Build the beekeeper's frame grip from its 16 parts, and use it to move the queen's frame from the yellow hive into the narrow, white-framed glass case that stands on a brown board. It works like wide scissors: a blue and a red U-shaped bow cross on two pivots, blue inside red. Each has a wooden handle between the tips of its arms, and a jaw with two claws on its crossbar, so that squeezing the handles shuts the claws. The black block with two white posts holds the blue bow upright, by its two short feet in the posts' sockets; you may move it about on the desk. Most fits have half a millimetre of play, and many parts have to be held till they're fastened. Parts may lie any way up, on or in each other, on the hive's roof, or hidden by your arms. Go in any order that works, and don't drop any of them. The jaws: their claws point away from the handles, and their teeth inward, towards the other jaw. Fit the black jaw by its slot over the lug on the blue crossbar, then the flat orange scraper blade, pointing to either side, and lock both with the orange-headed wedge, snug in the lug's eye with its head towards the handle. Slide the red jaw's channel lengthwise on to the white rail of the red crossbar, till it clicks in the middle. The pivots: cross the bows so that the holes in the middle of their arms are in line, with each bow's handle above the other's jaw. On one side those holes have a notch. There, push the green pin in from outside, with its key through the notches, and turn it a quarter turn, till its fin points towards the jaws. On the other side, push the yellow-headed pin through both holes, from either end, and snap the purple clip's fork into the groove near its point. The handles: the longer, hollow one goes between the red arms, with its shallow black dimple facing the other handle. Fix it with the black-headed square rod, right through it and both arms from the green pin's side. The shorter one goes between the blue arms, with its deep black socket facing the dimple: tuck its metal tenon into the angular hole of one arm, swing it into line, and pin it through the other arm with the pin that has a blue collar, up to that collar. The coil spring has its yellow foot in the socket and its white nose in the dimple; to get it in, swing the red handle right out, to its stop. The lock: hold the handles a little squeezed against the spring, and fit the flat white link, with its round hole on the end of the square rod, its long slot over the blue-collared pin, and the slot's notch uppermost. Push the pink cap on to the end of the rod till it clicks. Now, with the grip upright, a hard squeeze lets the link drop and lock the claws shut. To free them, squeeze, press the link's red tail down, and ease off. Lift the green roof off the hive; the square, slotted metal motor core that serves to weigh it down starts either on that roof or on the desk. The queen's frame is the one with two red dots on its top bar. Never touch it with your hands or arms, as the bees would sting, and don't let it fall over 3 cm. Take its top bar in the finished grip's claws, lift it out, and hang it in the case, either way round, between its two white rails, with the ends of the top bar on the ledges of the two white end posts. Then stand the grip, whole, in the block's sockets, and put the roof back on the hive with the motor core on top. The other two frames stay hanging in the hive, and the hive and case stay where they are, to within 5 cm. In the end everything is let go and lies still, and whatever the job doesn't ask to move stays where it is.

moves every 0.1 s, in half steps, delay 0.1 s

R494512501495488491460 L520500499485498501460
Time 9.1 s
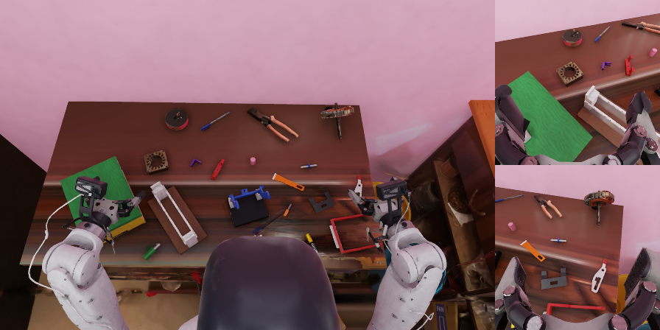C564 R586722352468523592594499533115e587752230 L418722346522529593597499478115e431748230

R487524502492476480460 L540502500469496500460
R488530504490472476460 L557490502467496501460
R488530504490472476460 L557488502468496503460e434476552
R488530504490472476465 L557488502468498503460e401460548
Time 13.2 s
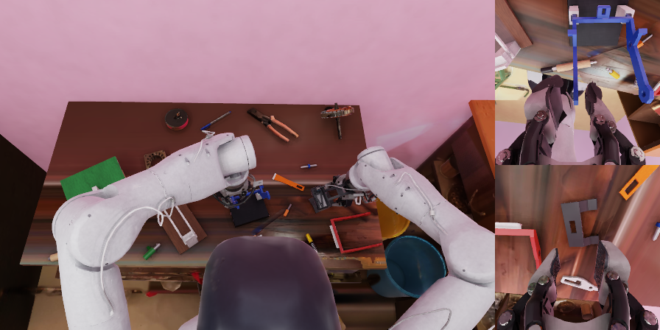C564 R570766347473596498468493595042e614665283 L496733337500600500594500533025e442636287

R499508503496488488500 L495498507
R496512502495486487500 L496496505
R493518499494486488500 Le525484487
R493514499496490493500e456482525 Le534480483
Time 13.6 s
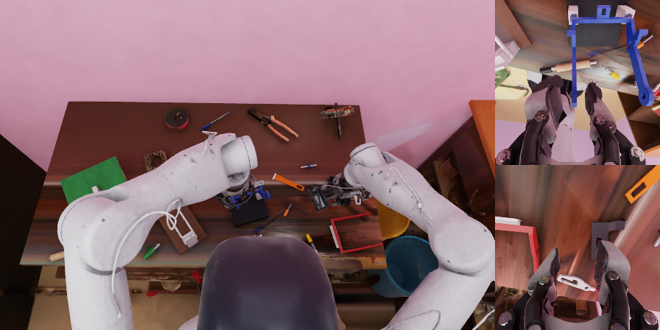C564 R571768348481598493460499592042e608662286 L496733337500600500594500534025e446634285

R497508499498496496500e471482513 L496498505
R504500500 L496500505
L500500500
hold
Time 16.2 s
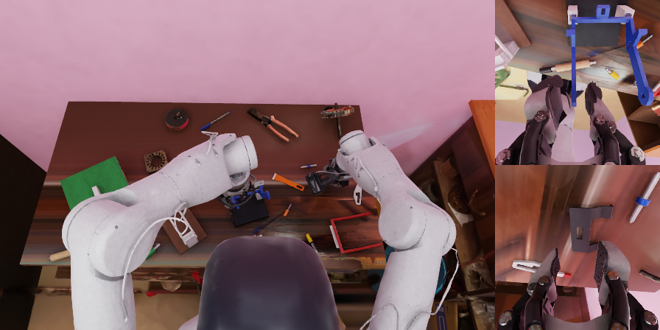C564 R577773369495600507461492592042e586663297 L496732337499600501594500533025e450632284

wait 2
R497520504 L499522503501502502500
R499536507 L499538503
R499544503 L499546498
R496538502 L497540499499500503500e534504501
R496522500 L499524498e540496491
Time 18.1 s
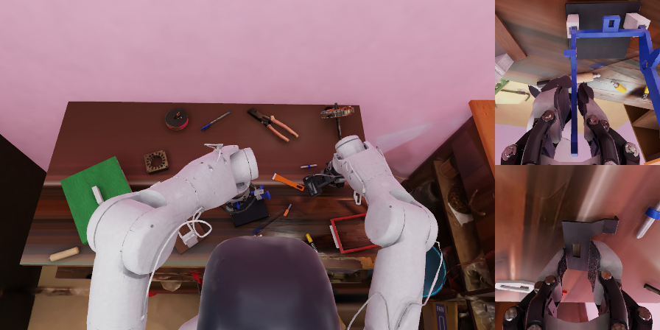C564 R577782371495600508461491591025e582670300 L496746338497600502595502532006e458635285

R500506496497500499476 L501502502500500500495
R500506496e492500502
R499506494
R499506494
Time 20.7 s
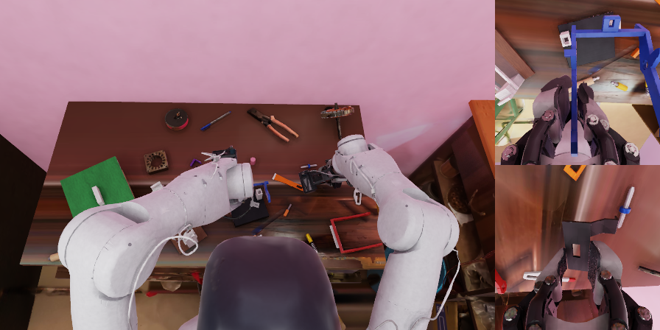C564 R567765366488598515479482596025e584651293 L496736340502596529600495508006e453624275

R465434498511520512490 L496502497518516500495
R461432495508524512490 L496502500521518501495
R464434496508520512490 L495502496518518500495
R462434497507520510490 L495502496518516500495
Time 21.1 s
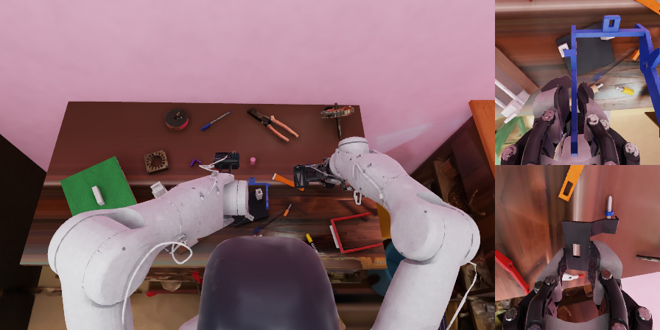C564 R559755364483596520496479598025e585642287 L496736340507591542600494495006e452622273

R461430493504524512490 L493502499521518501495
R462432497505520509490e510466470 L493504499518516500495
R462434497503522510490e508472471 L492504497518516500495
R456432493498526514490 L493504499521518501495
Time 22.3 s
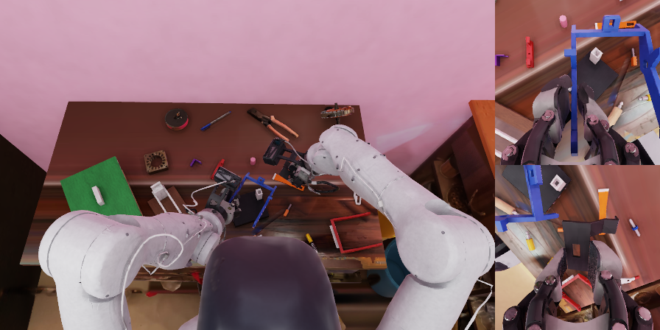C564 R530735351465594506548512587025e581635282 L496736343537557573586508450006e449625277

R448490486474514515490 L490512498528524501495
R468492494485506510490 L491514496514512502495e494522523
R473492496486504507490 L488514495510510502495e490522521
R470492493482504509490 L496506497515516499495
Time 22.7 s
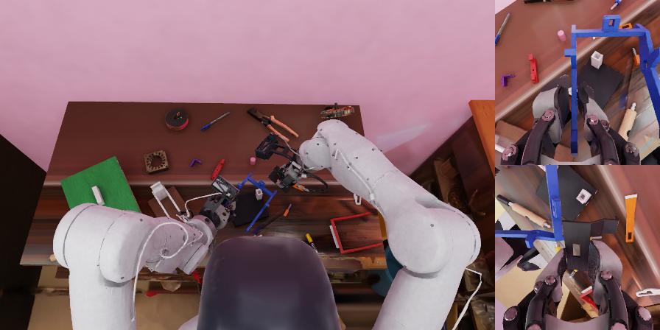C564 R524734348459591496551527582025e580638286 L496737342546548575580514442006e450629281

R468492494483504511490e506530521 L493508499516514501495
R482494500489502505490e509520513 L493508499510508502495
R485492501492502506490 L496504500507506501495
R485490501492502506490 L496502502510508502495
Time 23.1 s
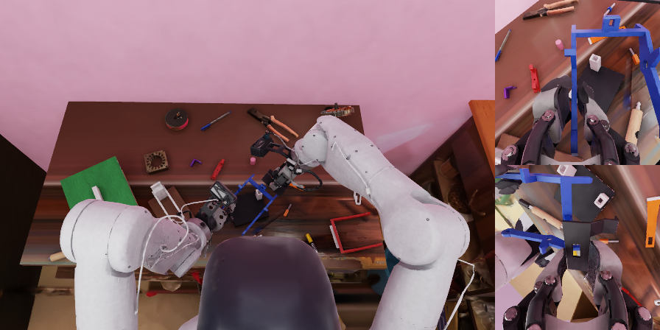C564 R519734346454588487550538578025e580643289 L495738342551541575576519438006e450633284

R484490499491502505490 L496504502510508502495
R485492501493502504490 L496504502509506500495
R484492499494502505490 L498504501509508500495
R486492498492502506490 L498504501509508500495
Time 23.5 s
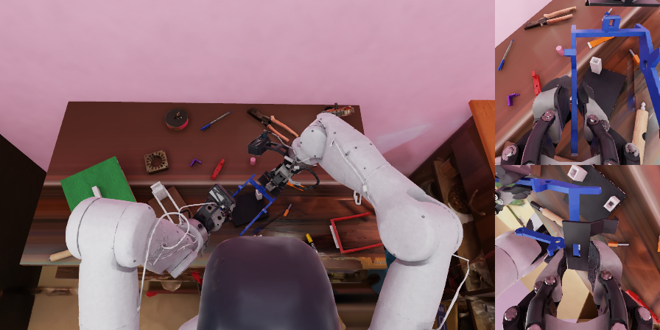C564 R515734344451585481549545574025e579645291 L495738342556536575572523435006e450635286

R489492501493502504490 L496504502507506501495
R495492507
R497492508
R498492505
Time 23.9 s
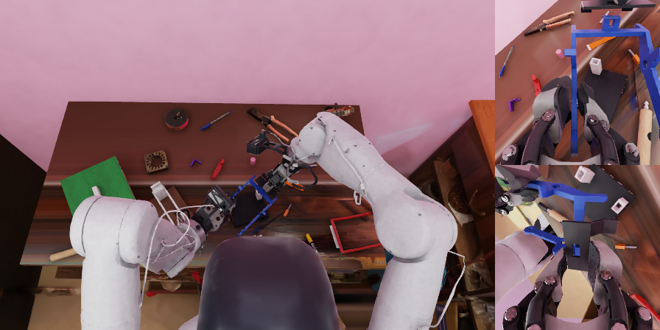C564 R514734344450584478549549572025e579647292 L495738342558534574570526434006e450637288

R500492504
R500492504
R498492505
R499490507
R500492504
R500492504
R500492504
R500492504
R500492504
R500492504
R498498505501502502490
R496502505498502505490
R495506503497500508490
R495508503496500506490
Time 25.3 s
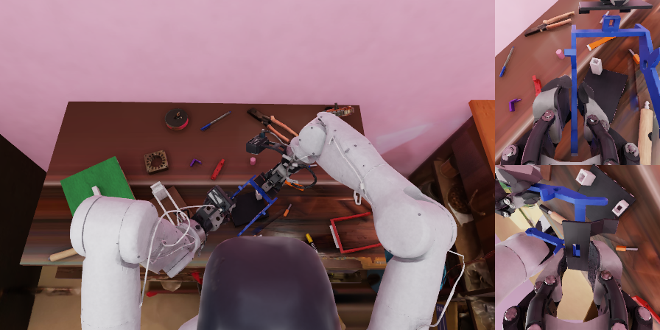C564 R513734344447582477548551572025e579648293 L495738342558534574570526434006e450637288

R495508503
R495508503
R494510501
R494512501
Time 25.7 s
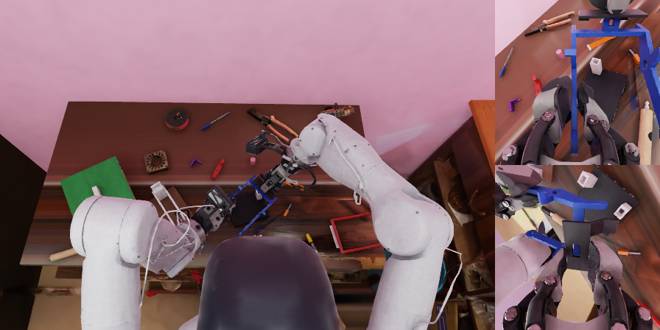C564 R512736344446581477548552571025e579650294 L494738342558534574570526434006e450637288

R494510501
R493510499
R494512501
R494512501
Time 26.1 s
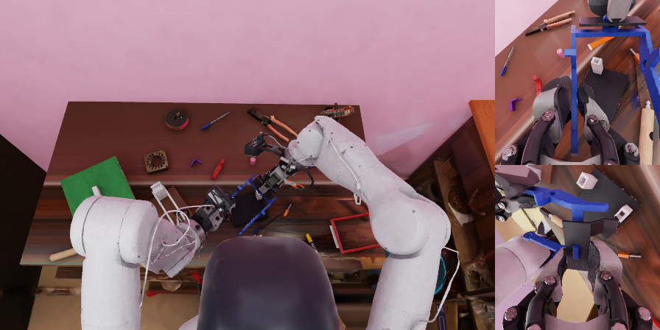C564 R511738344446581476547552571025e578651294 L494738342558534574570526434006e450637288

R496506500
R496500502
R499498503
hold
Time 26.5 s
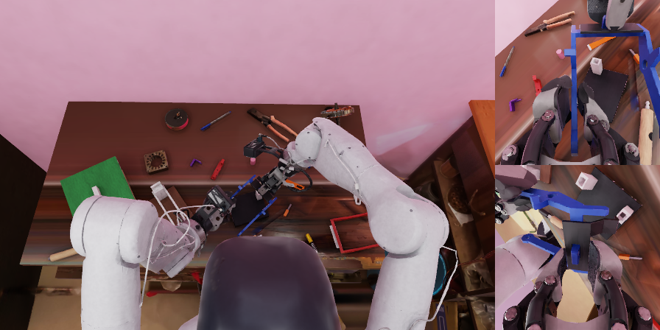C564 R511739343446581476547552571026e578651295 L494738342558534574570526434006e450637288

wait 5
R499498503501500502514
R499500503501500502514
R498500501500500500512
L496500502
hold
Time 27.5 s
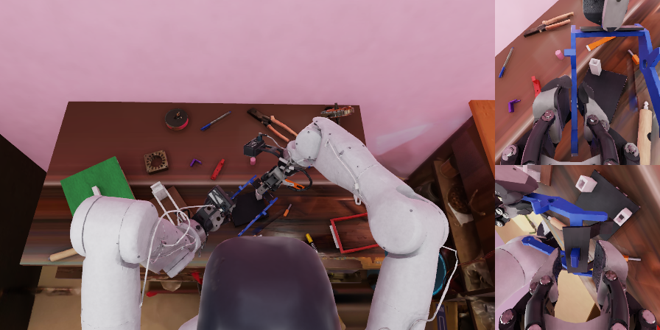C564 R510739344446581477547552571038e578651295 L495738342558534574570526433006e450637288

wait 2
R516476505
R531450513
R530450518
R527496527508498494494
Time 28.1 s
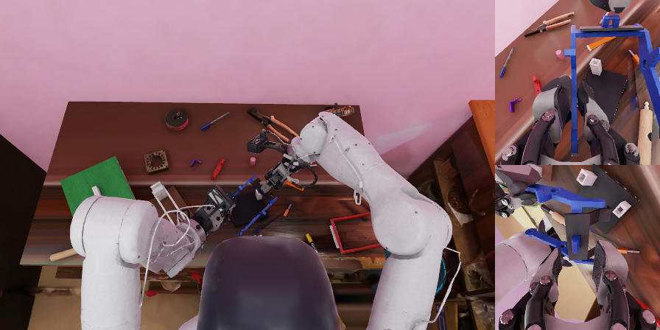C564 R515733345446581476547552571038e578651294 L495738342558534574570526434006e450637288

R529538535513492482494
R527546531511492481500
R525546532511490481500e481530516
R533552537511490478500e482536518
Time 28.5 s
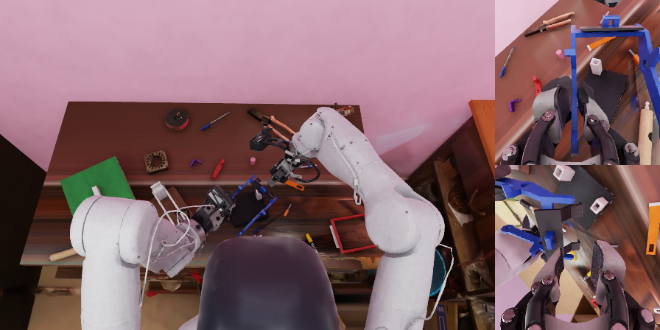C564 R522742353460590481549538579032e575654296 L495738342558534574570526434006e450637288

R522544529510492484500
R522546529510490484500
R531552538511490478500
R527548531511492481500
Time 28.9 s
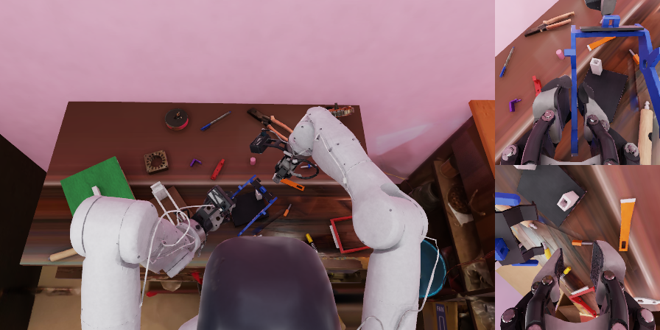C564 R527752360474595486548525584032e570660299 L495738342558534574570526434006e450637288

R527546531511492481500
R530544532512490480500
R526544529511492481500e488538511
R515526517504496491500e499528507
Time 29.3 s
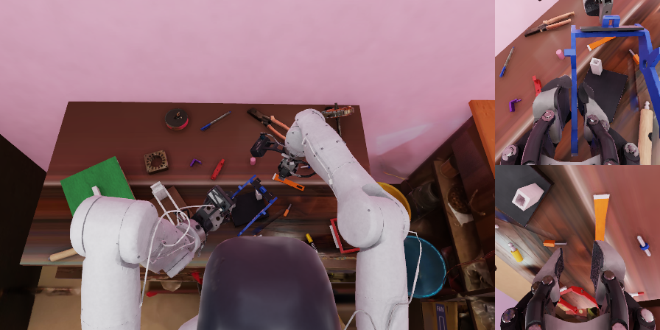C564 R533760366487599492545513588032e566666301 L495738342558534574570526434006e450637288

R508522512503496496500
R514522515504496491500
R514524515506496490500
R511520512504496491500
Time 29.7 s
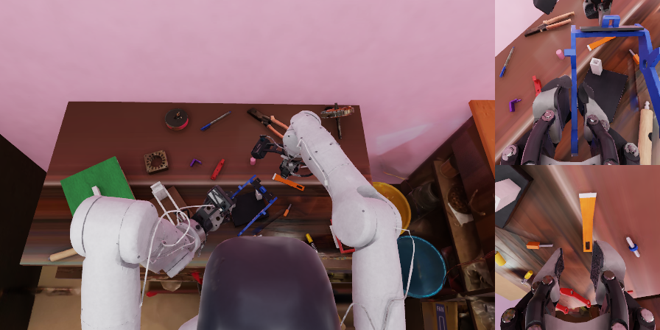C564 R535764369491599495543509590032e564669302 L495738342558534574570526434006e450637288

R512514510504498494500
R511512508502498495500
R511512508502498495500
R511514508504496494500
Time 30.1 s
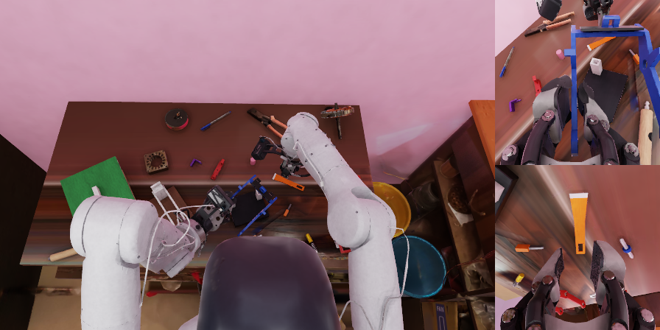C564 R537767371495600497542505591032e563672302 L495738342558534574570526434006e450637288

R508514507504496494500
R506508504e505512502
R503504501e508510503
hold
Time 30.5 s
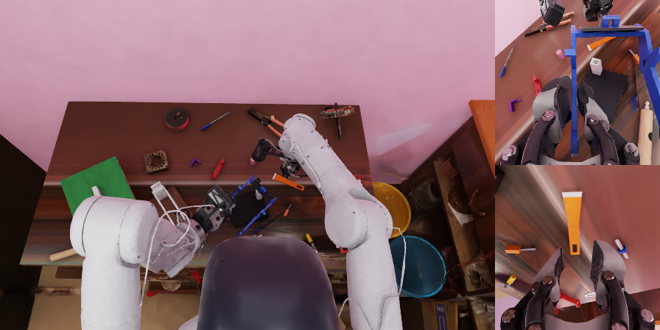C564 R537768372497600498541503591032e562673302 L495738342558534574570526434006e450637288

hold
R505500502
R505500502
hold
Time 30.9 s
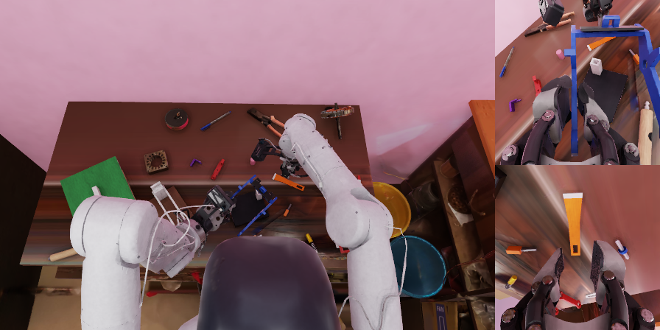C564 R537768372497600498541503591032e563674302 L495738342558534574570526434006e450637288

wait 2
R503524496
R502544495
R500550491
R501542493
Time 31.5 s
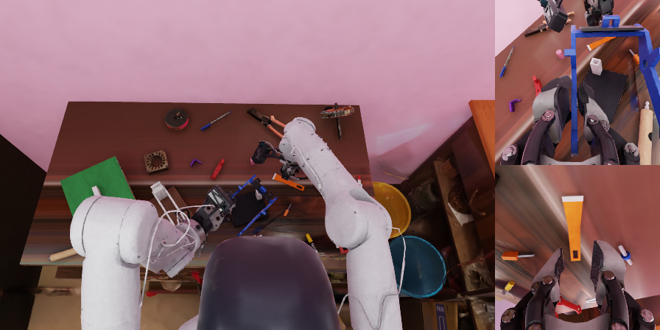C564 R538774371497600498541503591032e563677303 L495738342558534574570526434006e450637288

R498522496
R499518498498498501500
R497518499e500522500
R498522496
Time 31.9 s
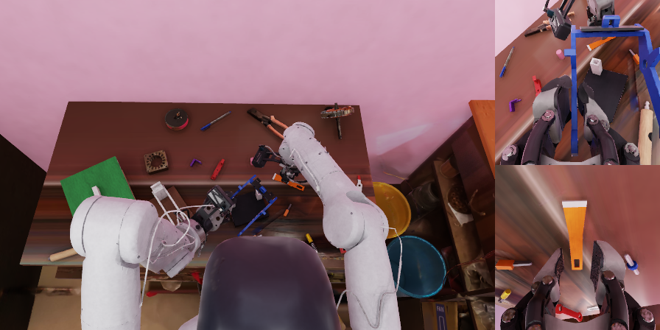C564 R538779371497600498540503592032e563680303 L495738342558534574570526434006e450637288

R496518497
R500516500
R497510499
R497510499
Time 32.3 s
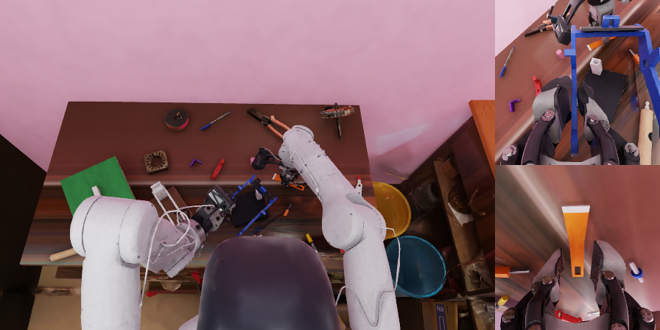C564 R538782370496600497541504591032e563683303 L495738342558534574570526434006e450637288

R498512501
R497510499
R497506499499500498468
R497504499499500498468
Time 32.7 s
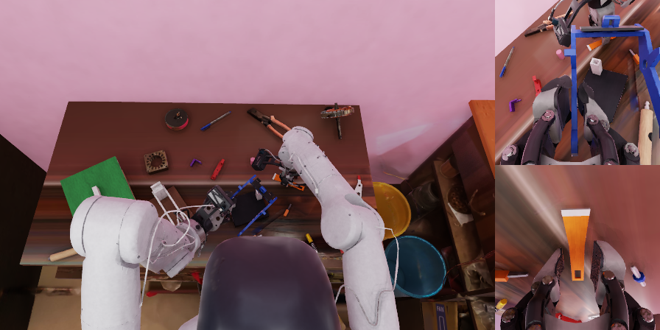C564 R538783371497600497541504591018e562684303 L495738342558534574570526434006e450637288

R496504497500498500481
R498502496500498500485
R498502496500500500485
R498502496500500500485
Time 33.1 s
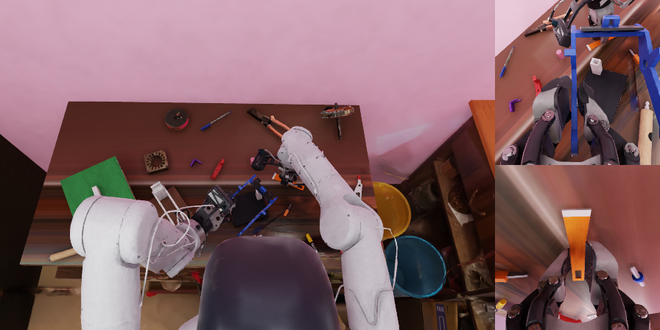C564 R538783370497600498540503591016e562684303 L495738342558534574570526434006e450637288

R499502498
hold
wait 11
R499476498
R499450498
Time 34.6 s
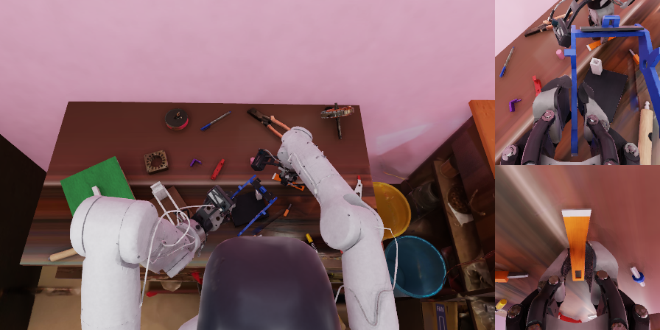C564 R537783369497600497540504592016e563681303 L495738342558534574570526434006e450637288

R500410504500504504490
R498388505499506507490
R478382496497510515490
R452386482494514523490e542442490
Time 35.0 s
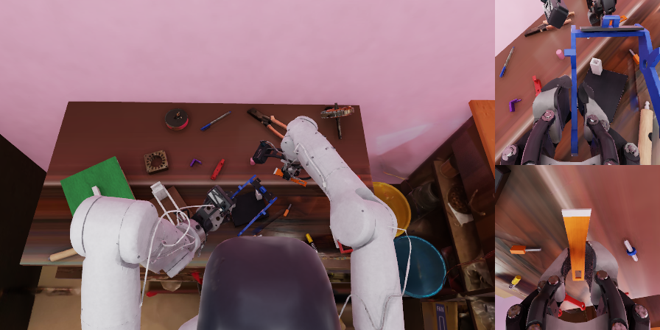C564 R536764368492600494544509590016e567671302 L495738342558534574570526434006e450637288

R434398469493516526490e545450488
R420406462491518531490
R415412456491518531490
R419414456490518530490
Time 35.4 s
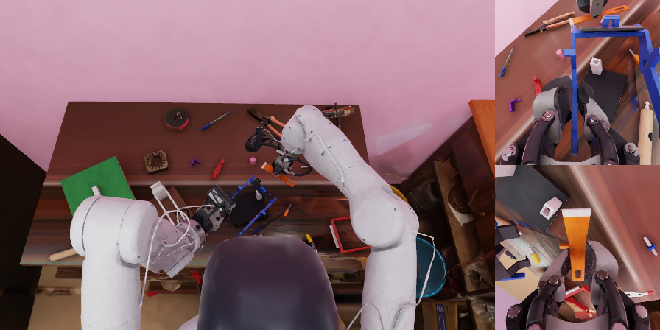C564 R520746361472595490552524582016e574662299 L495738342558534574570526434006e450637288

R419414456490518530490
R419414456491518531490
R453444475496510518490
R485474492
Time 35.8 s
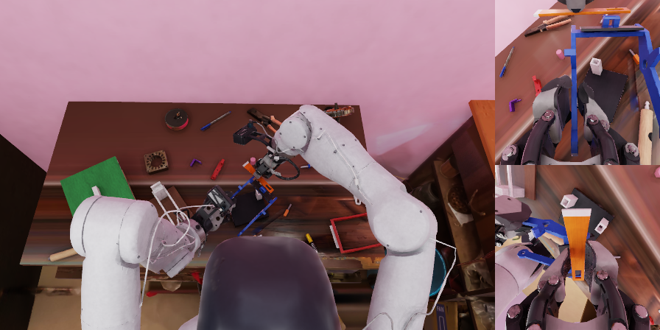C564 R505732353454588489555539574016e579656297 L495738342558534574570526434006e450637288

R500492500
R498494501
R498494501
R498494501
R498494501
R498494501
R498494501
R498494501
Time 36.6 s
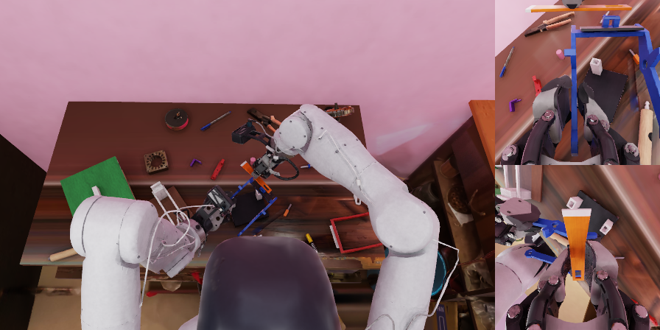C564 R505731353454588489556539574016e579656296 L495738342558534574570526434006e450637288

hold
hold
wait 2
R499502498505500497490
R497502499508502494490
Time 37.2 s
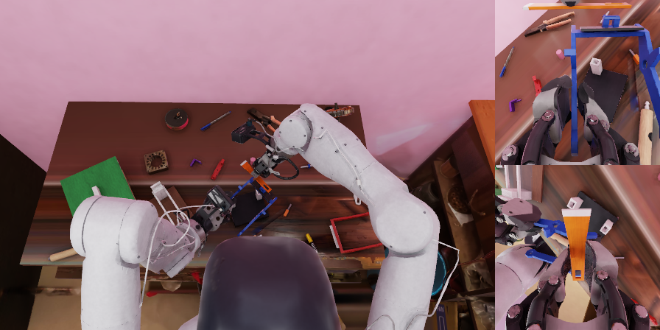C564 R505731353455589491556536574016e579654296 L495738342558534574570526434006e450637288

R499504498509502491490
R500506500510502488490
R499506498510502488490
R499504498509502491490
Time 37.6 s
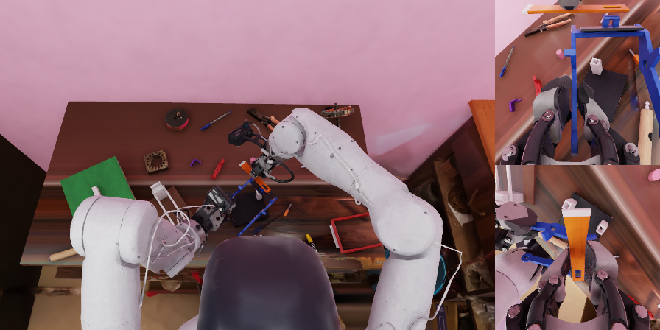C564 R505732353461592498560528575016e578652295 L495738342558534574570526434006e450637288

R498510496506502495490
R496514497
R499512498
R497514499
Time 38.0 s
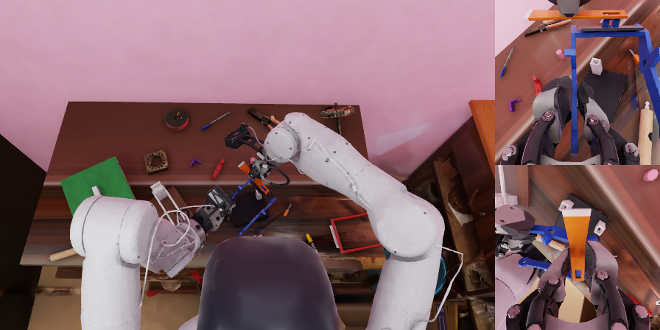C564 R504733353462593500561525575016e578650294 L495738342558534574570526434006e450637288

R497518499
R496522497
R495518498
R496512497
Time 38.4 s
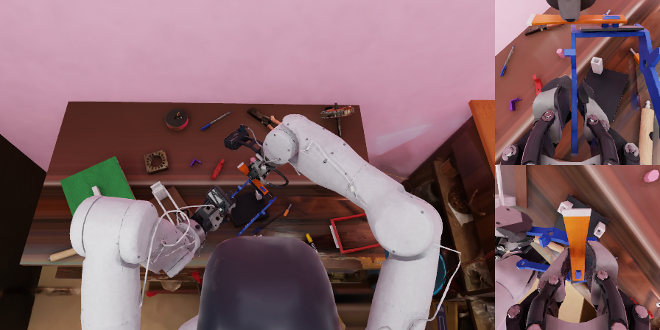C564 R503735353462593500561525575016e577651295 L494738342558534574570526434006e450637288

R499508498
R499506498
R499506498
R499506498
R499504498
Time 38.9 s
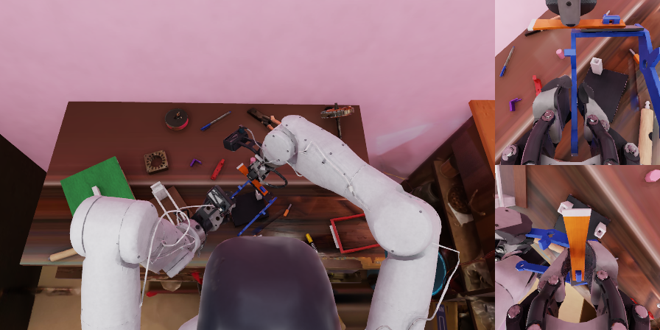C564 R503736353462593500561525575016e577651295 L494738342558534574570526434006e450637288

hold
hold
hold
R500502500500500500514
R500502500500500500514
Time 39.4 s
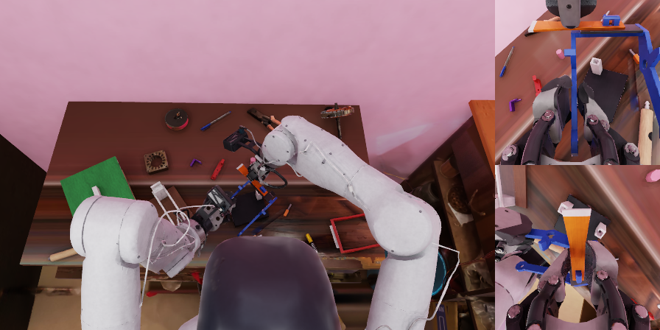C564 R503736353462593500561525575017e577651295 L495738342558534574570526434006e450637288

R500502500500500500512
hold
hold
hold
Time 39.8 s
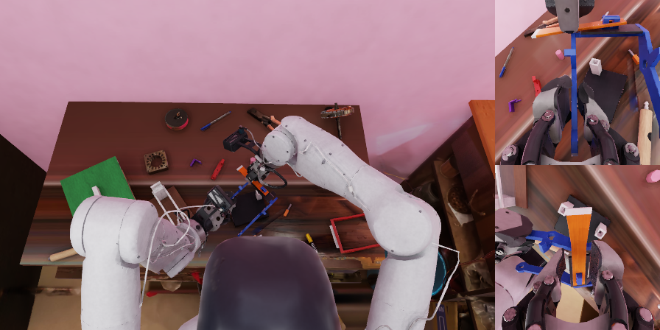C564 R503736353462593500561525575029e577651294 L495738342558534574570526433006e450637288

hold
R511472499
R522444500
R520440503
R518482500499514498494 L479504504492506493494
R523522493495528494494 L460508509486512487495
